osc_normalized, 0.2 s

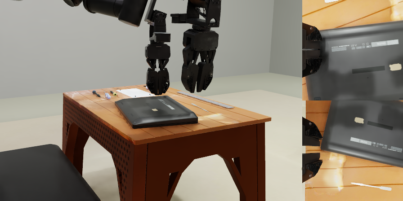R 397 -294 102, 0 13 -99, 100 0 0, 13. L 411 -53 51, -3 -8 -100, -94 34 0, 3. Camera -176 -1091 284, 46 86 -22, 88 -48 -1

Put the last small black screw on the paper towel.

[0.000, 0.000, 0.000, 0.000, 0.000, 0.000, 0.66, 0.014, 0.084, 0.080, 0.009, -0.002, 0.028, 1.00]
